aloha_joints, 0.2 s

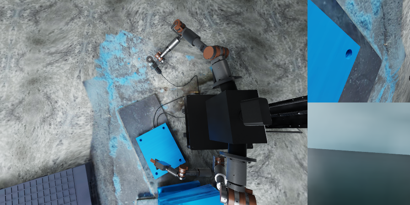R joints -66 26 24 -79 35 47 97, 422 -686 100, 30 -32 -90, -71 -70 0, 57. L joints -67 -106 88 -119 -11 43 -62, 443 341 218, 77 -32 -56, 52 -22 83, 67. Camera 444 62 1497, -1 -21 -98, -100 3 0
[-1.173, -1.850, 1.543, -2.079, -0.186, 0.752, -1.075, 0.93, -1.147, 0.462, 0.424, -1.375, 0.609, 0.821, 1.688, 0.79]

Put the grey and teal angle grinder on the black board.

[-1.173, -1.850, 1.543, -2.079, -0.186, 0.752, -1.075, 0.91, -1.135, 0.475, 0.422, -1.391, 0.594, 0.838, 1.680, 0.22]
